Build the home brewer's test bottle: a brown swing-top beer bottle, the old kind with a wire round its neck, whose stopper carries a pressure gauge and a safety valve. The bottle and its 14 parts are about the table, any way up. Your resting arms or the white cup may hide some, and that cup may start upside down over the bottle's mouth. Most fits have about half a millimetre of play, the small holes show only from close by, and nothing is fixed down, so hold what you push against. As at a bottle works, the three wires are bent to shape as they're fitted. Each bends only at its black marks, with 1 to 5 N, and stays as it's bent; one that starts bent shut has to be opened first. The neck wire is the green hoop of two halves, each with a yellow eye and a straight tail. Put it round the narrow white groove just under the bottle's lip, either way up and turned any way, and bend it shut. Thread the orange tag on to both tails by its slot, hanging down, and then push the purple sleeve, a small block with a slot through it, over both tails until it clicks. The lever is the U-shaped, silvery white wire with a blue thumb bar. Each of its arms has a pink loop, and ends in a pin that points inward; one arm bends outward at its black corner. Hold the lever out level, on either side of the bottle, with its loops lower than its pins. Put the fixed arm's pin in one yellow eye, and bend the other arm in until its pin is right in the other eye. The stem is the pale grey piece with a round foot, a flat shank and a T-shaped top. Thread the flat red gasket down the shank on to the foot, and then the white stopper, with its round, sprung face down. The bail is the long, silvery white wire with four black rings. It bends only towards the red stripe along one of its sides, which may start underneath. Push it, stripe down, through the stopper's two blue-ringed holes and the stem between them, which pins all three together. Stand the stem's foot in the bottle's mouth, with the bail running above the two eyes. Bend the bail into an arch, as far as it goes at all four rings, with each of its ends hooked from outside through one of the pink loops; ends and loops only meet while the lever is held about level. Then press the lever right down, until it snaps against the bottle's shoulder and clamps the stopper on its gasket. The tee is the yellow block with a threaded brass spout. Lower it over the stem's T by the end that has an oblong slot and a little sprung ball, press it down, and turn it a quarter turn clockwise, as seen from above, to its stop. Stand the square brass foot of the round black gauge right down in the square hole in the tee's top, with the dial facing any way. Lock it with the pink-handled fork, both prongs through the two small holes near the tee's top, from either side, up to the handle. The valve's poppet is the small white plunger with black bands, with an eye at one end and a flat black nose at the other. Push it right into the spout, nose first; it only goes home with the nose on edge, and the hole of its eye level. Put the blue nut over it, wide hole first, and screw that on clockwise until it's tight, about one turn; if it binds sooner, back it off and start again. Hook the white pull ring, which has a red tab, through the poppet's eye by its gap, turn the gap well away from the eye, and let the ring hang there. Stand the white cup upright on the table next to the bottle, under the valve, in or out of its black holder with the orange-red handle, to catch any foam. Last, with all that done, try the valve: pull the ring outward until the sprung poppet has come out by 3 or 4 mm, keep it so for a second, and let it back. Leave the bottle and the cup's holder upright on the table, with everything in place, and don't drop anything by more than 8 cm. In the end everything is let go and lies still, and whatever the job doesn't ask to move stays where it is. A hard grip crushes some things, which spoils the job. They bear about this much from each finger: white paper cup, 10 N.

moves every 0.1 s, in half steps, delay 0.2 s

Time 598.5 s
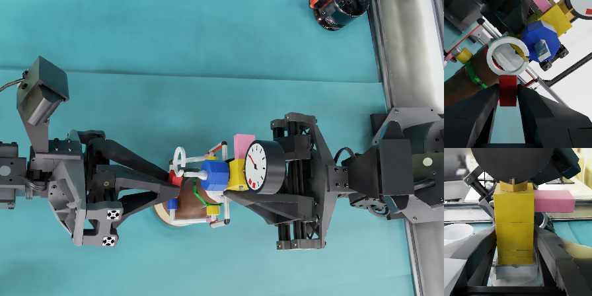C565 R550624275401490497497501600026 L540632274600498505502425433013

L504494496
L504494496
L504496496
L504496496
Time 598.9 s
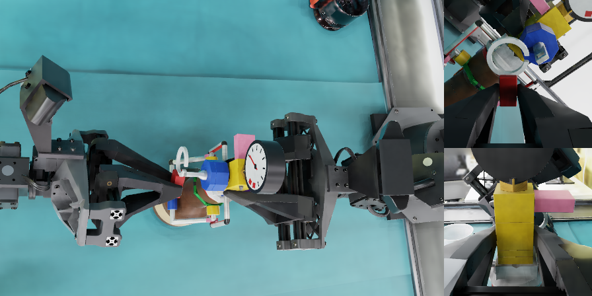C565 R550624275401490497497501600026 L541631274600498505502425433013

hold
hold
hold
hold
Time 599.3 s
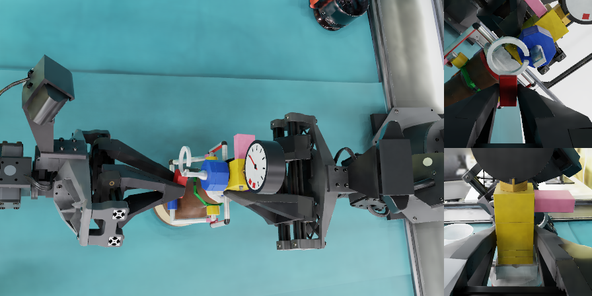C565 R550624275401490497497501600026 L542631274600498505502425433013

L500500496
L500500496
L501500494
hold
L500500496
L500500496
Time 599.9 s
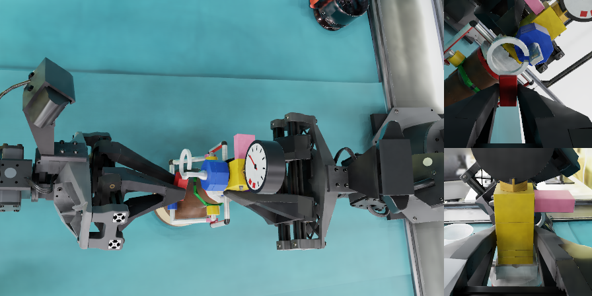C565 R550624275401490497497501600025 L542630273600498505501425433013

L500500496
L498502496
L498502496500500498490
hold
